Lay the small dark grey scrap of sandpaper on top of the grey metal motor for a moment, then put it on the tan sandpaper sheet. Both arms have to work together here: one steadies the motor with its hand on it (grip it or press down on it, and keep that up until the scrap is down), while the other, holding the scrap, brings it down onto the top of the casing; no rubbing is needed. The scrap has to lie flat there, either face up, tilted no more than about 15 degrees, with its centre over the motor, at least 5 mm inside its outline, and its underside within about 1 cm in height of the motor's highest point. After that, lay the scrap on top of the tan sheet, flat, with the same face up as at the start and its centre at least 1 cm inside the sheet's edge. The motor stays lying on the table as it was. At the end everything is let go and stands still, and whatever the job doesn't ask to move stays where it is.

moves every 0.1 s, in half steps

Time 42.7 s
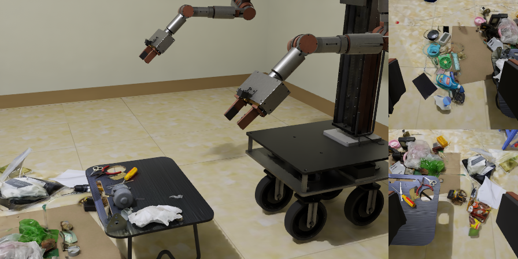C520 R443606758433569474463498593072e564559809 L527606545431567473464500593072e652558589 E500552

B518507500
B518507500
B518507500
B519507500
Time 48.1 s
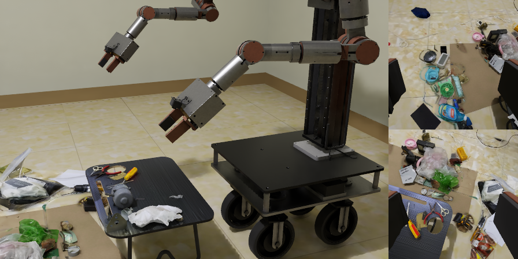C520 R409606713441572464437486576066e516556782 L482603519426565483476498597072e612558549 E500552

R540482428527432509494 L472480581503530510500
R540482428529432507493 L472478588503530510493
R538482425529432507494 L472478588503530510493
R537480422527432508493 L471480590503532510500
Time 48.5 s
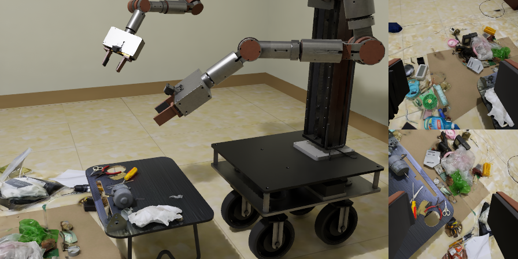C520 R419602696459578453409470529056e499549788 L476598538419559503499495600065e612556541 E500552

R534476421525432508495 L472478588503532510500
R537478422527432508494 L472478588503532510495
R535476422527432508494 L470478587500532511495
R536478420527432508493 L470478587500532511500
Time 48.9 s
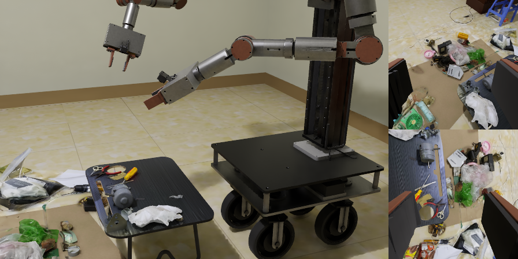C520 R427599682477586455409465478048e482543782 L470594555418553521521494598061e608554532 E500552

R534476419527432508494 L472476588503532510500
R536476420527432508493 L471476590503532510495
R537474418525432508495 L470478587501532509495
R540476417527432508493 L469476589503532510500
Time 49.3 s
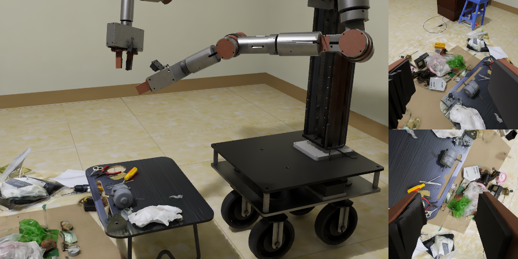C520 R437596664495595469442473424037e469534758 L463588578423545545548494588056e593547520 E500552

R540474415527432508494 L470474587502532512500
R540474415526430506493 L470474587502532512495
R539476417525432508494 L471478585501532509495
R536478426523440507495 L475480570499528508500
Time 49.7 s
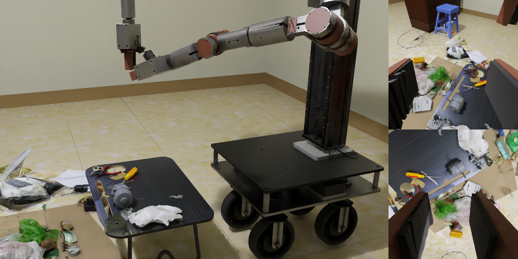C520 R446592647501599489490490401028e465523731 L457584597433538563567497574052e571535511 E500552

R533480433521446506500 L478482556499522508500
R523484453513464505500 L485488537499514504500
R514488469507480503500 L491492522499510502500
R505496487504490501500 L494494510
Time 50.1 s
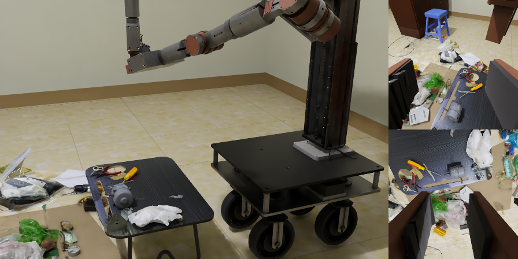C520 R450590639500600499514500401026e468515715 L455581603437537569574500567052e558524509 E500552

R504498495
hold
hold
hold
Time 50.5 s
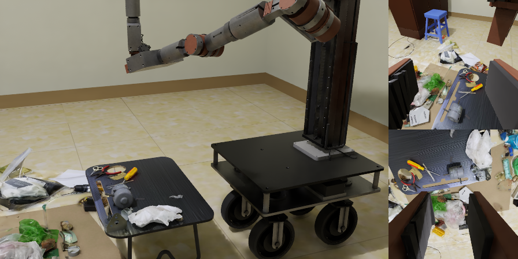C520 R450590638500600500515500401026e468515714 L454581603437536569574500567052e558524510 E500552

hold
hold
hold
hold
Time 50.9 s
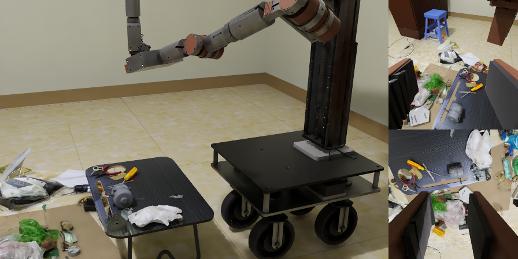C520 R450590638500600500515500401026e468515714 L454581603438536569574500567052e558524510 E500552

hold
hold
hold
hold
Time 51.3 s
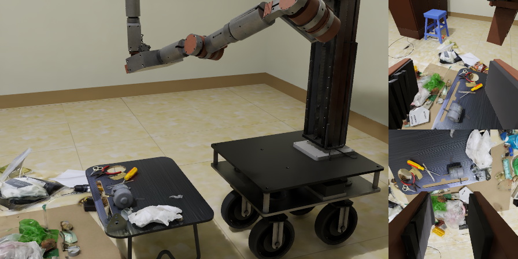C520 R450590638500600500515500401026e468515714 L454581603438536569575500567052e558525510 E500552

hold
R500514500e501512498 L500516500e504518501
R498528499e501526498 L500528500e504532501
R498530499e494534498 L502534501e500538496
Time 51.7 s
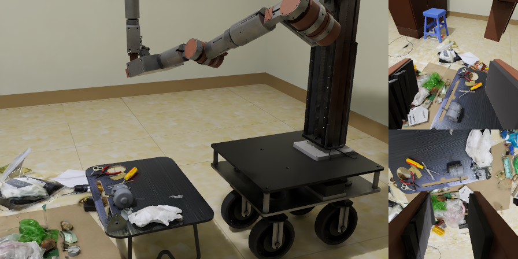C520 R450592638499600499515499401026e469517714 L454585604438536570575499567052e558528511 E500552

R500536500e496540499 L500536500e498540495
R501536498e499536497 L502536501e499538497
R501534503e494538500 L501534503e499538493
R500536500e496540500 L500536500e498540495
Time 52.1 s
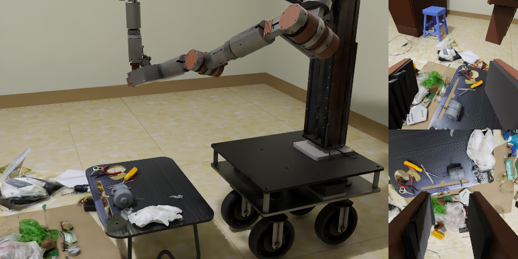C520 R450600639500600500515500401026e469525714 L455592604438536570575499567052e558536511 E500552

R500536500e499538497 L500534500e500538496
R499532502e494540500 L500534500e497538492
R498536499e494540498 L500536500e497540492
R500536500e496538499 L500536500e500540496
